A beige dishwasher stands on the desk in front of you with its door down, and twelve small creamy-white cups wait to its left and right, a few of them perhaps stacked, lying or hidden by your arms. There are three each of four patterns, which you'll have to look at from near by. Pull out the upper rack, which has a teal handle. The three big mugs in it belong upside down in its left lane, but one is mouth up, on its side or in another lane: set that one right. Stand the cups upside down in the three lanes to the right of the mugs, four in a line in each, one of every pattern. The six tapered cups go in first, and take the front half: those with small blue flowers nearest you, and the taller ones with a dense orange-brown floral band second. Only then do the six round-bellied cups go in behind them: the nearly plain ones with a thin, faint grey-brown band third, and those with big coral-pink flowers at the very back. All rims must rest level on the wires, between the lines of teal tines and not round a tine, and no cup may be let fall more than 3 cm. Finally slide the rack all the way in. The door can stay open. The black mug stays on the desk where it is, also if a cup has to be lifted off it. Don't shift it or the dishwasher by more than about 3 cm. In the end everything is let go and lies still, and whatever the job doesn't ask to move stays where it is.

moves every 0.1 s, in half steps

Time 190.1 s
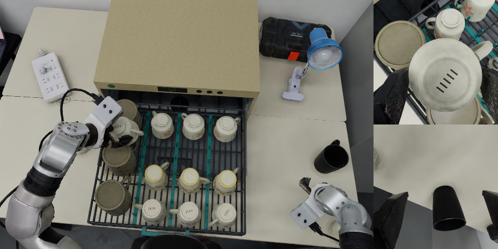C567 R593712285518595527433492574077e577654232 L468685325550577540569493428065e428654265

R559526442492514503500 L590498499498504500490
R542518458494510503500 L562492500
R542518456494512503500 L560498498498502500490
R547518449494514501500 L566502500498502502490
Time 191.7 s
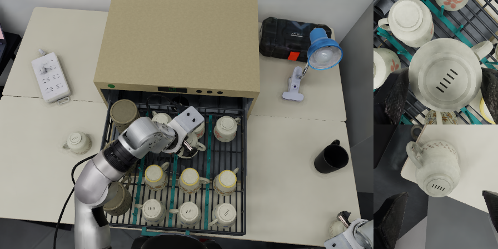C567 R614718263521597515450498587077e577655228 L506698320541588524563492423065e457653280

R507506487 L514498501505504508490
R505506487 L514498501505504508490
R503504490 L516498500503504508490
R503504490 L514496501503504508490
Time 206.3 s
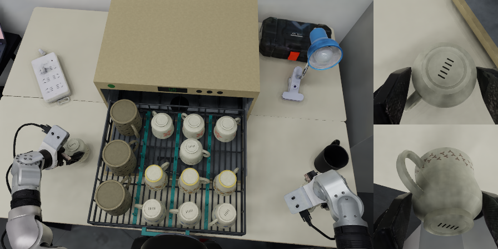C567 R588703286523597513461497592066e577653236 L421726328541574554582496443064e419676257

R448468541504512502490 L496476502512500499490
R440468546504512502490 L486474501510496497490
R425464557504514502490 L476476498508494497490
R444468542504510502490 L480476500508494497490
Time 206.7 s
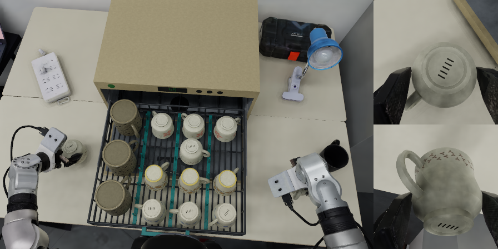C567 R578700293524597510468498595066e574652244 L420725327541573555582497443064e418675255

R444470540504512502490 L488478505508496497490
R438470542502514502490 L491480507508496497490
R423468554502514502490 L495482509508498497490
R445470537504514502490 L495482509508498497490
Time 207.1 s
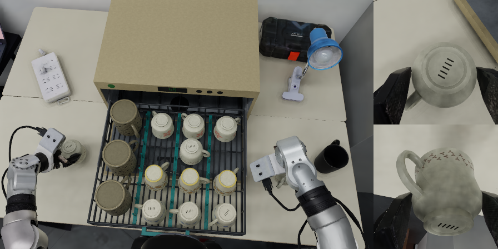C567 R568697299526596506475501597066e570651253 L419724327541572556582497444064e418675254

R445472535506514501490 L495482507506498497490
R435474538504514502490 L497486506
R418474548504512502490 L498492502
R441476536504510504490e451476537 L498494502
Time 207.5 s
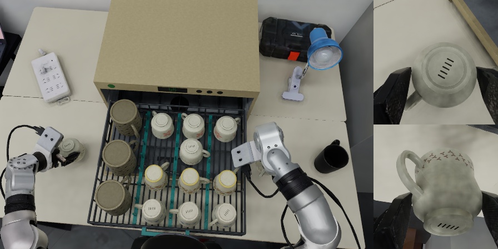C567 R557695305527596503482502598066e562650262 L418723328541571558583498444064e417675254

R444480527504512502490
R436486526502512502490
R421488532504510502490
R440482526506510501490
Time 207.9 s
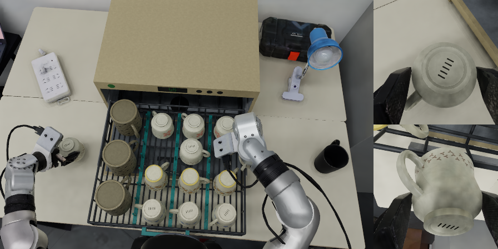C567 R546695309527596500488503599066e553649268 L418722328541570558583498444064e417675254

R450484521506508501490
R453486517504504502490
R451488515e455482508
R459484514506502501490e458480504
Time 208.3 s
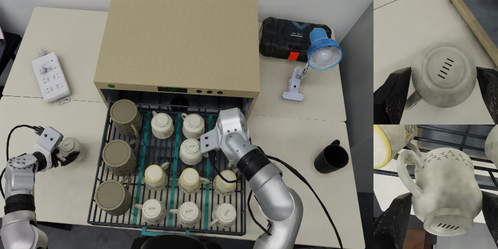C567 R538696311527596499490504599066e546648272 L418722328541570558583498444064e417675254

R469486511506502501490
R479488508
R479486510
R477486510
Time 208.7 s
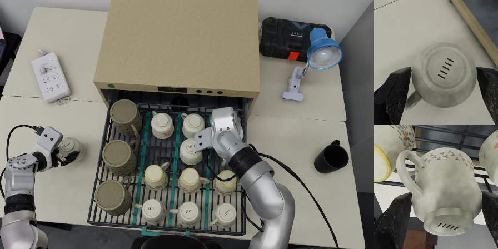C567 R535696312527596499491504600066e542647272 L418722328541570558583498444064e417675254

R477486508e472482497
R479488508e474480496
R480488506
R489488507
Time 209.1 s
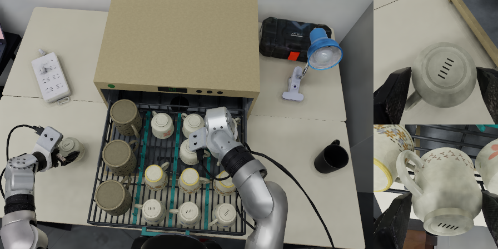C567 R532697312527596499492504600066e538646272 L418722328541570558583498444064e417675254

R493484507
R495484509
R495484507
R495482507
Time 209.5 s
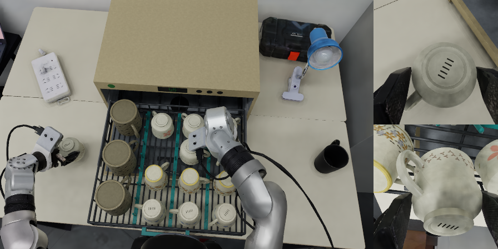C567 R532697312526596499492503600066e538646273 L418722328541570558583498444064e417675254

R495484507
R496488504
R498492502
R498494502
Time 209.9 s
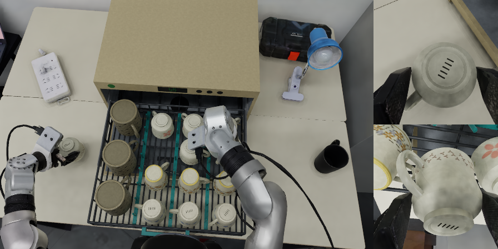C567 R531695313526596501491501600066e538645272 L418722328541570558583498444064e417675254

hold
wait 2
R500516498 L500514502
R499534494500502502490 L500528502
R499550492 L500538504
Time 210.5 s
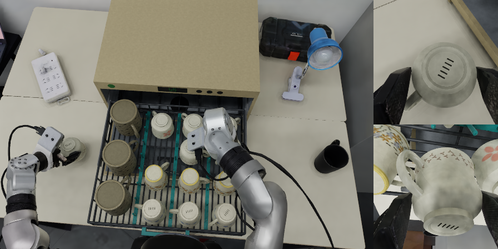C567 R531698313526596502491500600066e538646272 L419724328542570558583497444064e418676255

R499550492 L500542500
R500542496 L498538498
R498530496 L498526498
R498526496 L500522498
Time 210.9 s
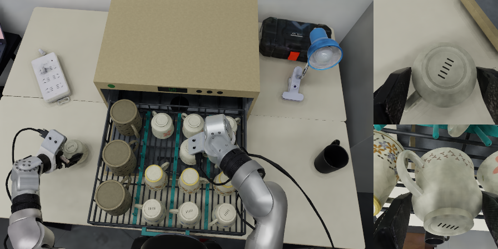C567 R531704312526597502492500600066e539648273 L419729328541570558583497444064e419679256

R498524496e492502501 L500522498
R498524496e492502501 L502522498
R500524496 L500522498
R500514498 L502516496
